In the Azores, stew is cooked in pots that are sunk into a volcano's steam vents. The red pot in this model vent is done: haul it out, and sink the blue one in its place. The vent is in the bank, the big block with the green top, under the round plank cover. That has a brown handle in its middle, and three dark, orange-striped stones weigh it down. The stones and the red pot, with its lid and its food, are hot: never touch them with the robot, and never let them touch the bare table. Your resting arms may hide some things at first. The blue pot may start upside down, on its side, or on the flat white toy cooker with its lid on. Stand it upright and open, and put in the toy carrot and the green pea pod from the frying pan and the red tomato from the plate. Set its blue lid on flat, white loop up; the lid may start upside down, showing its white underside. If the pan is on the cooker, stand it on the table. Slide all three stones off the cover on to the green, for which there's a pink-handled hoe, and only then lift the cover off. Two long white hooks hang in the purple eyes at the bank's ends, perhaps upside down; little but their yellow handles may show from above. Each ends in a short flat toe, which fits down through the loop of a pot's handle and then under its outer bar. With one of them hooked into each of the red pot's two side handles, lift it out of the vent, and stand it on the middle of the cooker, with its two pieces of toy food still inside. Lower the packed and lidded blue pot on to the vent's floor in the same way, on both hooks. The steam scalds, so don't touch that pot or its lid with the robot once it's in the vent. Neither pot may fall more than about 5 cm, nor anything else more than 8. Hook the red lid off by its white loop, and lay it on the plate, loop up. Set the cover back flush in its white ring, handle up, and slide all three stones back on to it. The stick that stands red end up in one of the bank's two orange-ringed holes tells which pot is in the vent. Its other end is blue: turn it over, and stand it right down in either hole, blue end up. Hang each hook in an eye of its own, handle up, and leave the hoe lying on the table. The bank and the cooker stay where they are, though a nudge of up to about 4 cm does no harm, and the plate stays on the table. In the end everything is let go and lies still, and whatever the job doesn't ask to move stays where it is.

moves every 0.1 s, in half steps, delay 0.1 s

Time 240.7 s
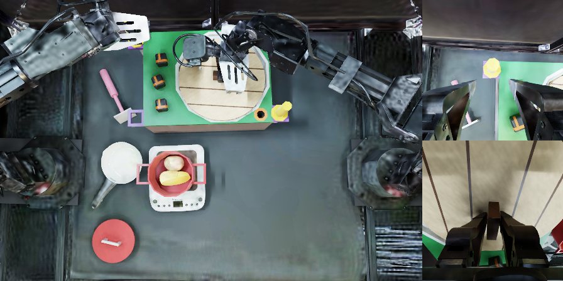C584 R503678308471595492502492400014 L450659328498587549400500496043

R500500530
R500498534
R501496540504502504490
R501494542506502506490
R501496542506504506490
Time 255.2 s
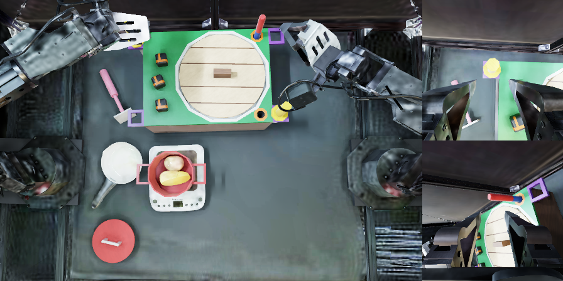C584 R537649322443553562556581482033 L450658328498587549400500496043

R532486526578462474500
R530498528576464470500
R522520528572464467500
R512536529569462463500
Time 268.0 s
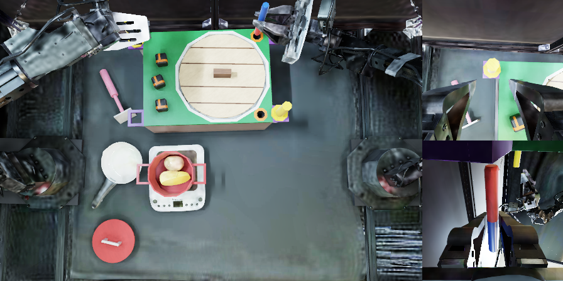C584 R524659336405483525474500403012 L450658328498587549400500496043

R502506500
R500504500
hold
hold
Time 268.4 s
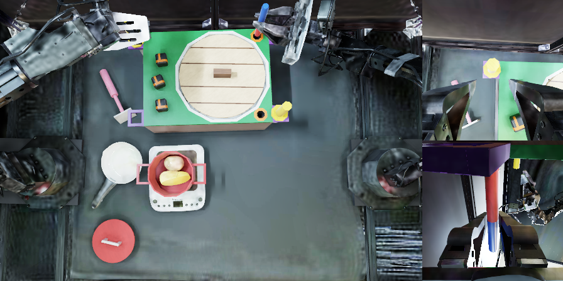C584 R524660336405483526474499403012 L450658328498587549400500496043

hold
R504506502
R506510500
R506512502
R504516504
R504514504
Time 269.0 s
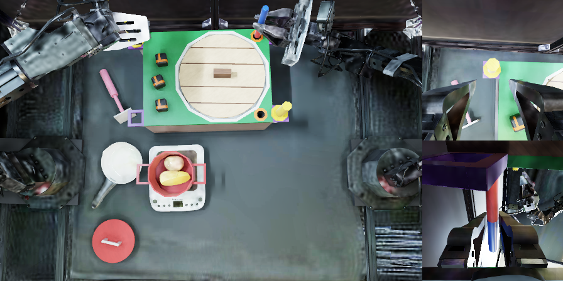C584 R524661336405483525474499403012 L450658328498587549400500496043

R504510500
R504508498
R506506502
R508508501
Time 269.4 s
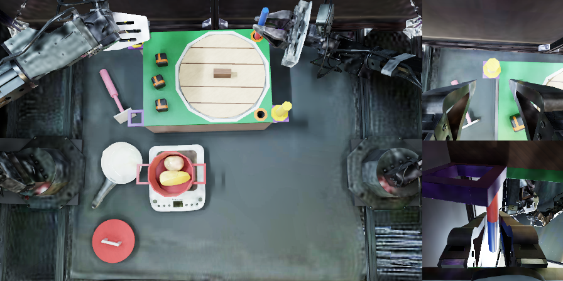C584 R524663336405483526474500403012 L450658328498587549400500496043

R504512506
R501510508
R498512506
R496514502
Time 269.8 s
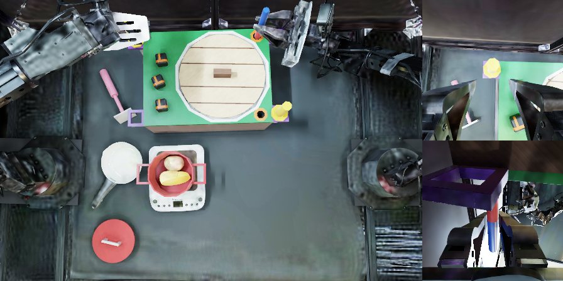C584 R524663336405482526474499403012 L450658328498587549400500496043

R500514498
R502514496
R502514498
R500518500
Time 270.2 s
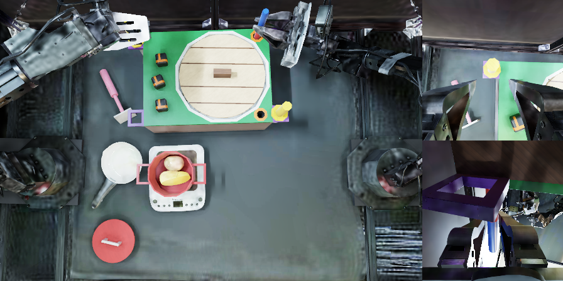C584 R524665336405483526474500404012 L450658328498587549400500496043

R500520500
R500518500
R500510500
R500506500
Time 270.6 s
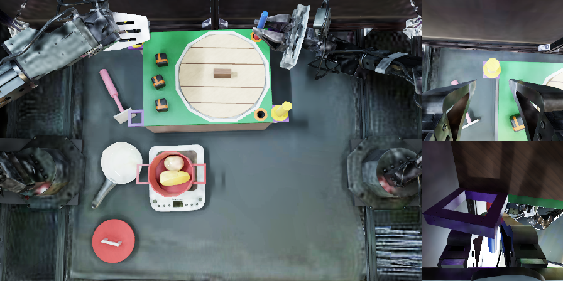C584 R524668337405483526474499404012 L450658328498587549400500496043

hold
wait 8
R500498500500498500514 L473534490476486498500
R500498500500498500512 L446564478452474495500
R514500497500500500510 L422590474433466493500
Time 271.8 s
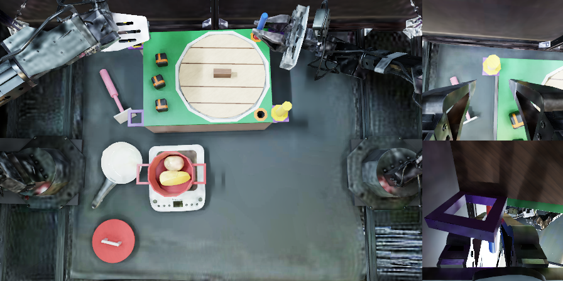C584 R524669336405484525475500403018 L449661326498590543400502492043

R530500496 L416600472429464491500
R542504495 L419600468429464487500
R546500493 L421600464429464483500
R547492491 L425596463432466479500
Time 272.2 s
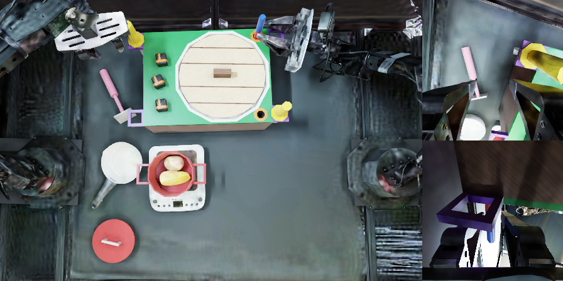C584 R529671335404485525475498403022 L435676322500600504404501471043

R551486488 L427596463434464475500
R551484486 L451594465451474482500
R551484488 L474592468467482486500
R535488491 L500586470483492493500
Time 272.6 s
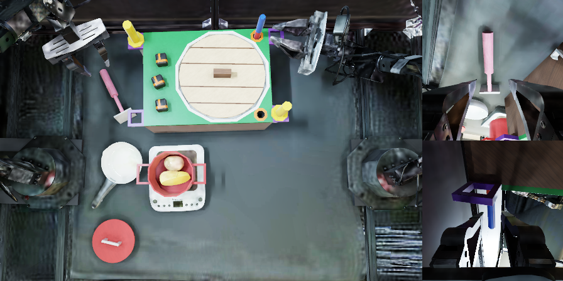C584 R537670333404484525475499403022 L424691317514595472411499454043

R520490497 L506582473492496497500
R506492498 L505554482
R504492498 L503528486
R504492500 L503510488
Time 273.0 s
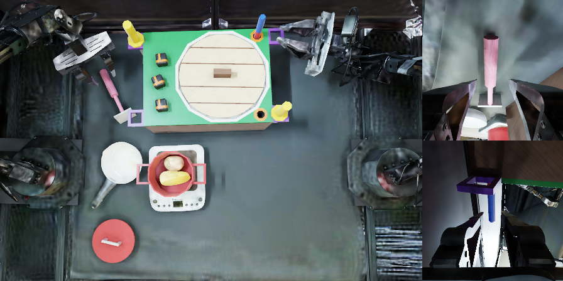C584 R540669332404484525475499403022 L424702315516594470412500452043

R504494500 L503506488
R504494500 L503504490
R504492500 L503504492
R504494500 L503504492
R504494500 L502502494
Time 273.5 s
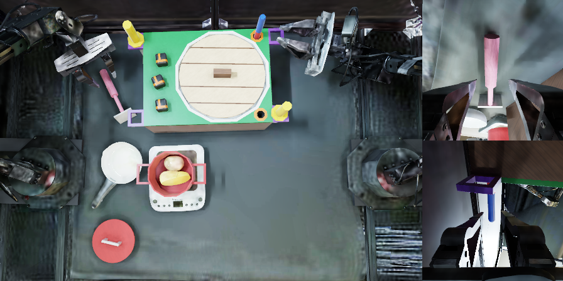C584 R540669332404484525475499403022 L424703314517594469413500452043

R504494500 L502502494
R502492502 L502502496
R502492502 L502502496
R502496502 L502502496
R502496502 L502502496
R502496502 L502502496
R502496502 L500502496
R504496500
hold
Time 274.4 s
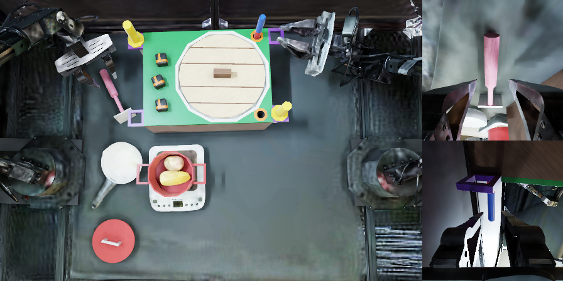C584 R540669332405484525475499403022 L424703313517593468412499452043

hold
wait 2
L504518494498502500500
L505538488498504498500
L507552481
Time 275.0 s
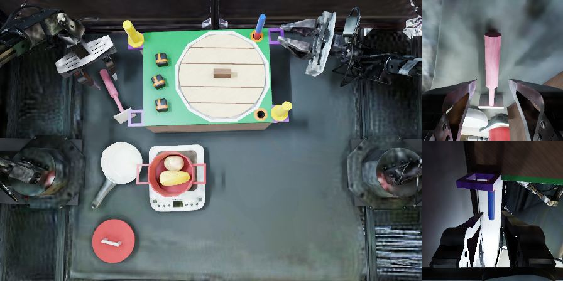C584 R540669332405484525474499403022 L424705312516593467412499453043

L509554481500504498500
L505536488
L504516496
L500504500
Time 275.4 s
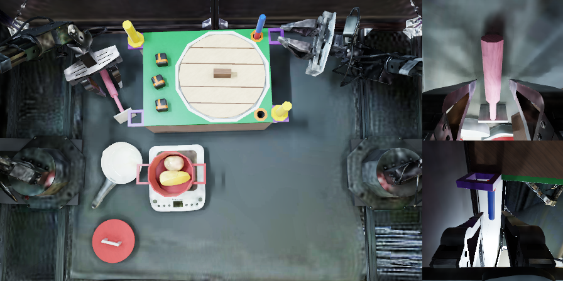C584 R540668332405484525474499403022 L425712310517593467411500455043

hold
L500502500500500500460
L500500502500500500460
L500500502500500500469
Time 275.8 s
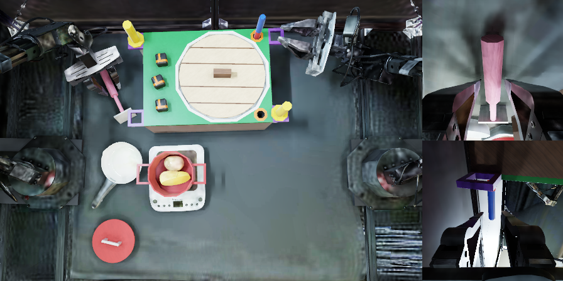C584 R540668332405484525474499403022 L425712310517593466411500455031

L500500500500500500485
L500500500500500500485
L500500500500500500485
L495472510
L489444521
L485410539
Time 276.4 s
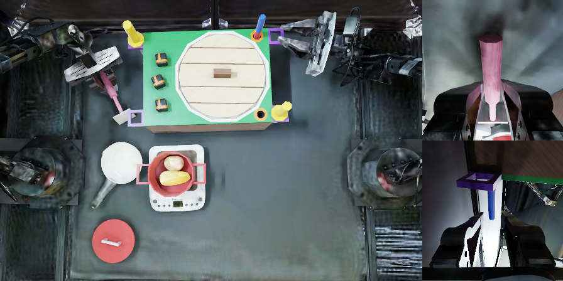C584 R540668332405484525474499403022 L425711309516592464410499456015

L480390550506496500490
L487370539508486501490
L498356526510478503490
L507346516512474503490
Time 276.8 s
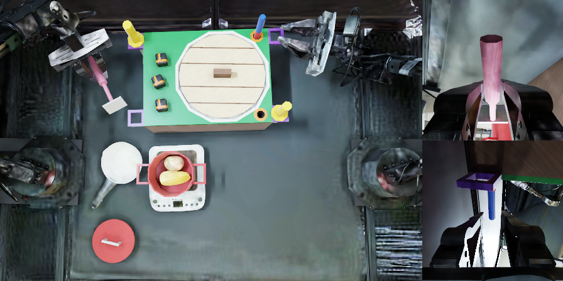C584 R540668332405484525474499403022 L423697314516592465411498455015

L511344511514472503490
L515344509514468505490
L519344507515466507490
L525358506517454511490
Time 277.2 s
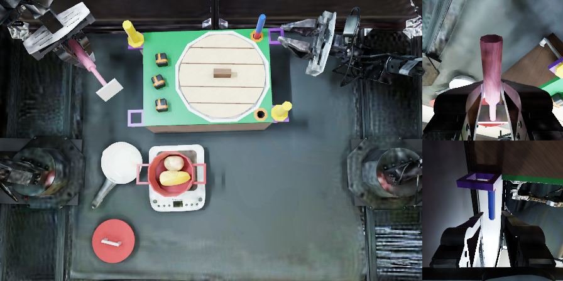C584 R540668332405484526474499403022 L425669316518595473422497437015

L529372506519444513490
L532416506519438515490
L532452504517436517490
L532492506515434519490
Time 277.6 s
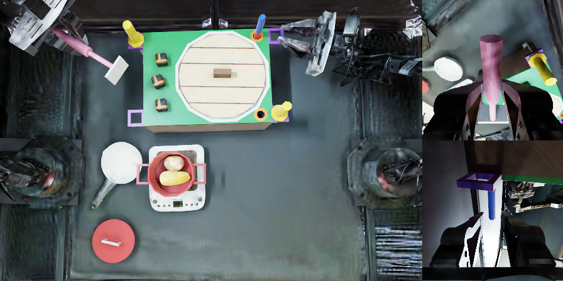C584 R540668332405484526474499403022 L430652316515598486450496414015

L533512508514434521490
L532526506510434521490
L528536504506434524490
L522546504503450520490
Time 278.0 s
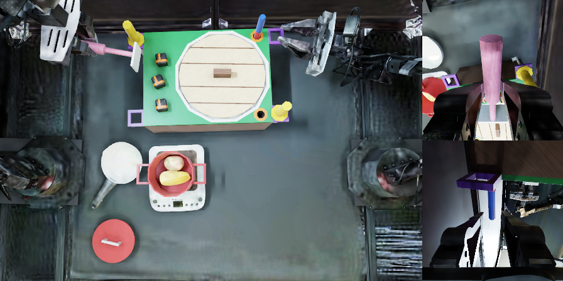C584 R540668332405484526474499403022 L436655317505600497490497401015

L514548505501466514490
L506530506503482508490
L500514506502492504490
L498504504
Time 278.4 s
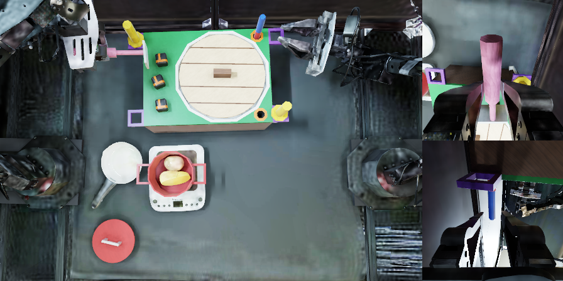C584 R540668332405484526474499403022 L438661317498600498509498400015

L498502504
L498502504
L498500504
L498500504
hold
L498500504
L498500504
L498500504
L498500504
L498500504
hold
hold
L498500504
L498500504
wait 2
L496514502494496500490
L496530502488494501490
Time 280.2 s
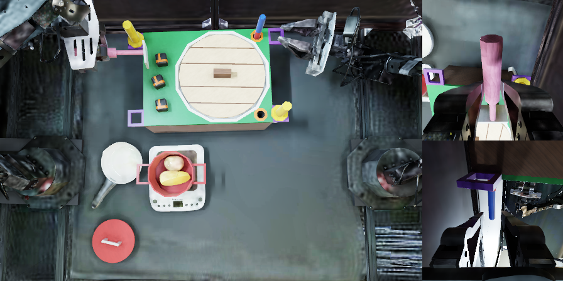C584 R540668332405484526474499403022 L438662317497600498510498400015

L494540502486494501490
L488544505484492499490
L490530505490494499490
L492514505494498500490
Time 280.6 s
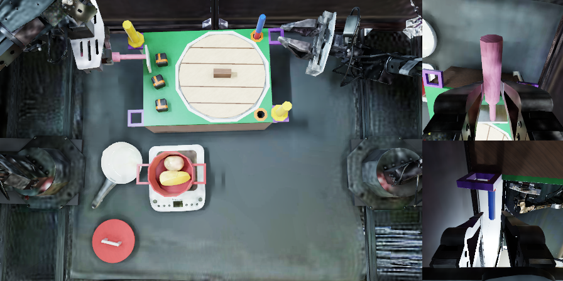C584 R540668332405484526474499403022 L438668317497599490513491401015

L508504503
L522500504
L543496507
L559494506
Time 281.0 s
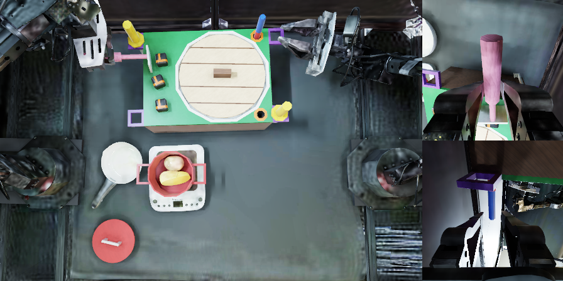C584 R540668332405484526474499403022 L439670318496599488514489402015

L569494505
L573494507
L573494509
L571492509
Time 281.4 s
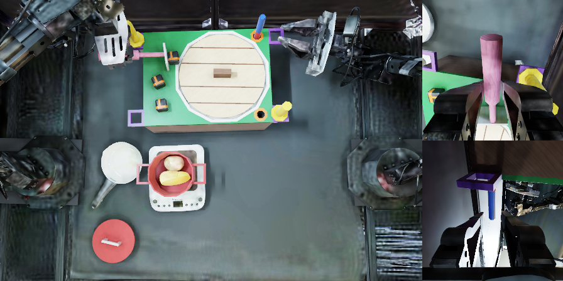C584 R540668332405484526474499403022 L450670319496599488514489402015

L571492507
L573492507
L565490505
L556490504
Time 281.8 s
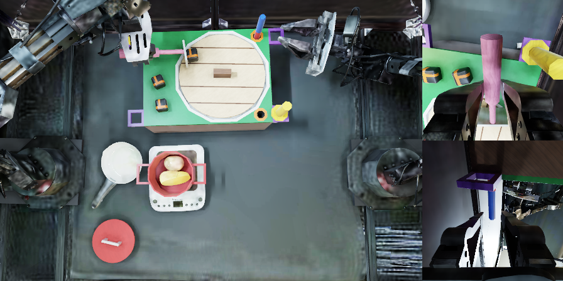C584 R540668332405484526474499403022 L462671321495599488514489402015

L534488504
L518488501
L500468500
L490448499
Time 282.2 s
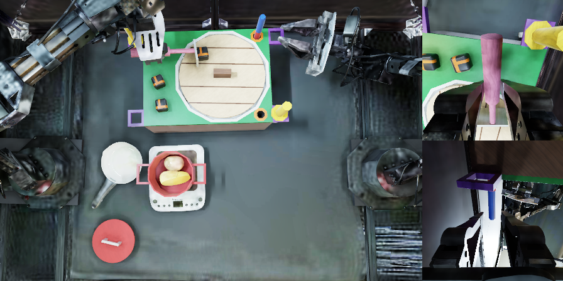C584 R540668332405484526474499403022 L467671321495599488513489402015

L477430484502498496490
L466418468504496494490
L447432436504492494490
L429460409502490496490
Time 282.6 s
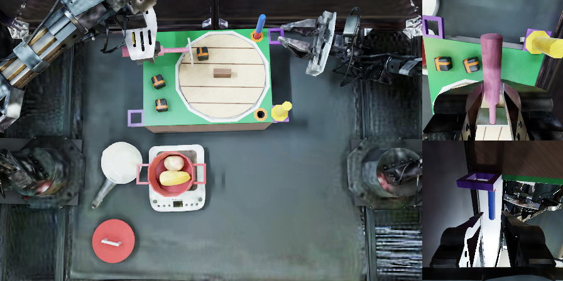C584 R540668332405484526474499403023 L463663317495599488515488402015

L424476393502490496490
L422482389502490496490
L422488389502490496490
L422492389502490496490
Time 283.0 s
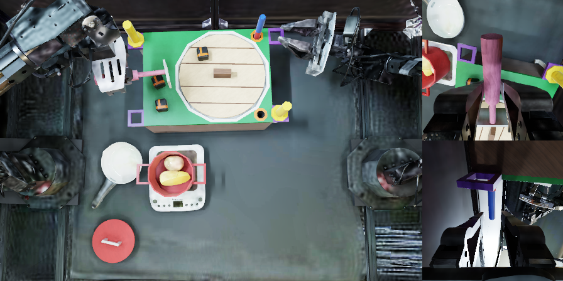C584 R540668332405484526474499403022 L452659302496599488521489403015

L437508410500492498490
L453524431
L473522462
L489510483
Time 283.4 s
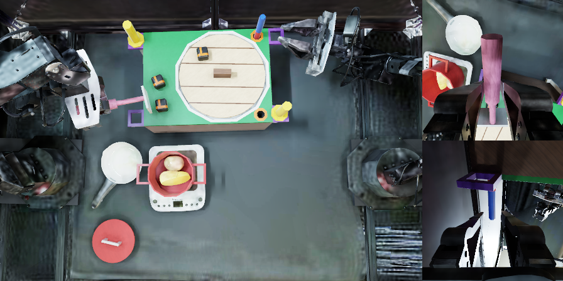C584 R540668332405484526474499403022 L440661286498599489525490404015

L498502494
hold
hold
hold
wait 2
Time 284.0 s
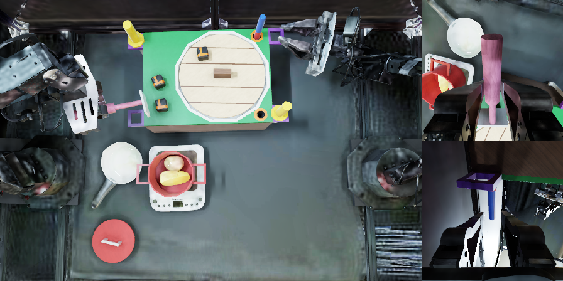C584 R540668332405484526474499403023 L439662284498599488525489404015

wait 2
L498516498498502498490
L496532498496506498490
L494540502496508498490
L494542504496510498490
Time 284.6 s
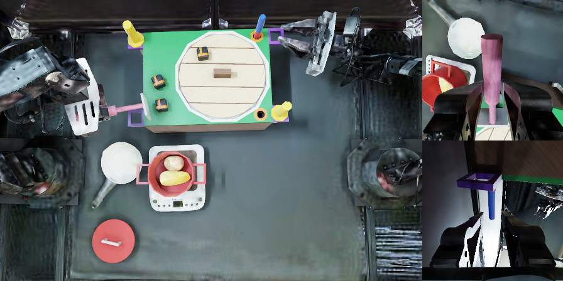C584 R540668332405484526474499403023 L439664283499599487524488404015

L494528506
L496516506
L511506509
L523504512
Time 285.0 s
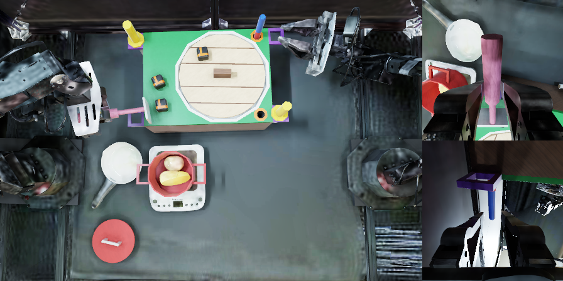C584 R540668332405484526474499403023 L438669283499599486519486403015

L543500517
L560498520
L570498519
L572498521
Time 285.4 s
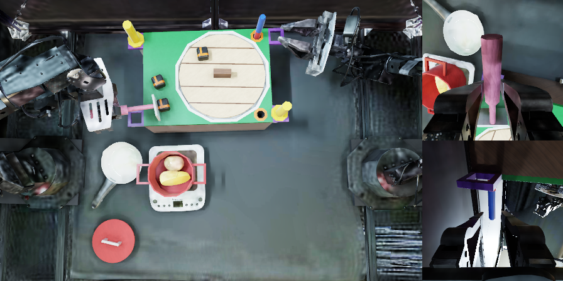C584 R540668332405484526474499403023 L445669285498599485520486403015

L574496521
L574496521
L574496519
L574494519
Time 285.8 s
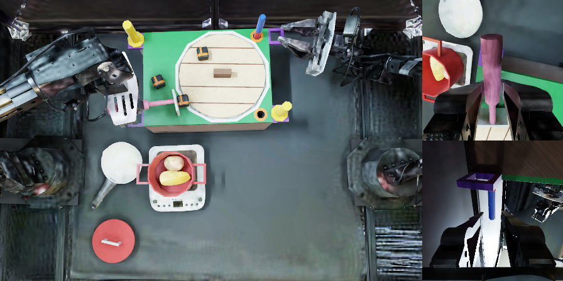C584 R540668332405484526474499403023 L457670289498599485520486403015

L565494515
L557494516
L537494511
L519494507
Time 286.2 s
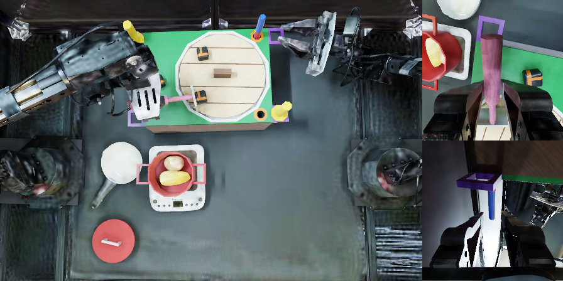C584 R540668332405484526474499403023 L467670291498599485520486403015

L500474502
L490452499
L470438504
L455426511
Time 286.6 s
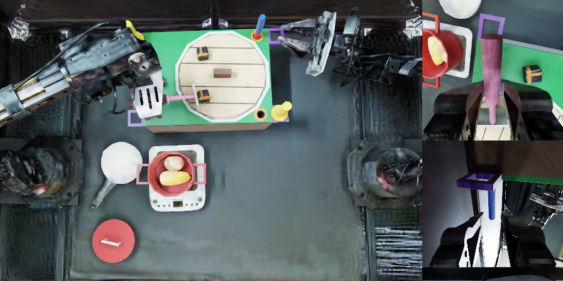C584 R540668332405484526474499403023 L467667291497599485519485403015

L420444528502502496490
L393466542
L373486545502502498490
L367494544
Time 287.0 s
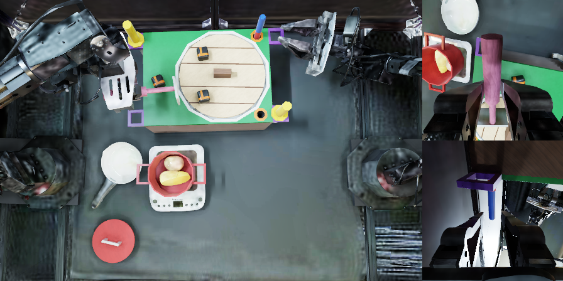C584 R540668332405484526474499403023 L454659294499599485517485403015

L390510534502502500490
L414526526
L453524513
L476512508
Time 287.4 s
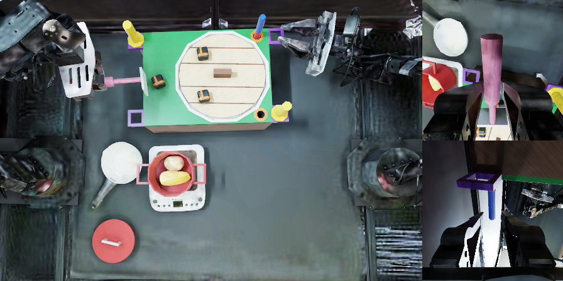C584 R540668332405484526474499403023 L437661299499599485516485402015

L488504505
L492502503
L492502505
L494500504
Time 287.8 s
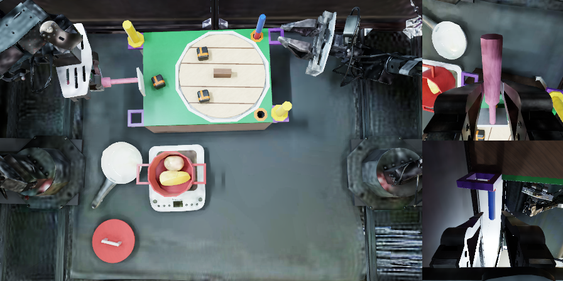C584 R540668332405484526474499403023 L436662299499599485516486402015

L494500504
L494500502
L494500502
L494500502
L496500504
L496500504
L496500502
L496500502
L496500502
L496500502
L496500502
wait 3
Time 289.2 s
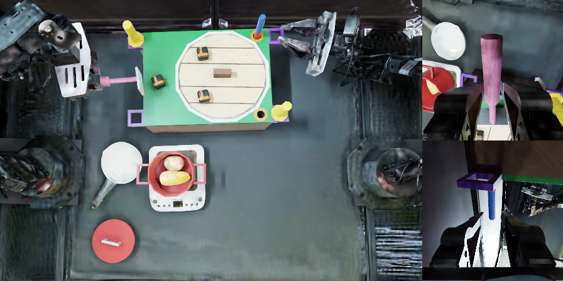C584 R540668332405484526474499403023 L435662300499599485516486402015

hold
L500516502498500500490
L502530502494502498490
L502542502492502499490
L504550504490500499490
L504536502492500501490
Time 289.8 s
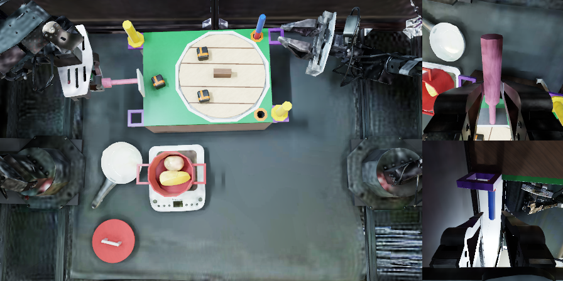C584 R540668332405484526474499403023 L435666300499599483514484402015

L502522502
L516508503
L530506504
L553502508
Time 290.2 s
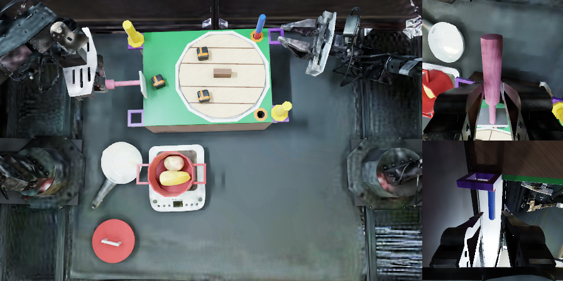C584 R540668332405484526474499403023 L436669301499598481515481403015

L571498511
L581500510
L583498510
L583498508
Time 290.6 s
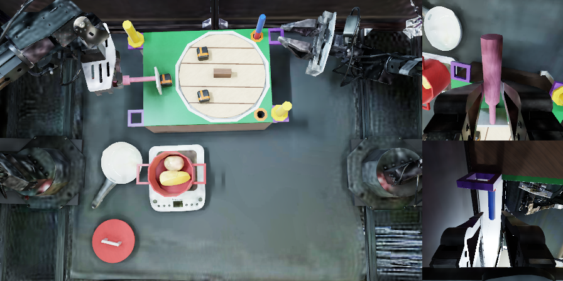C584 R540668332405484526474499403023 L446669303499598481515481403015

L583498510
L577498508
L569498505
L544496501
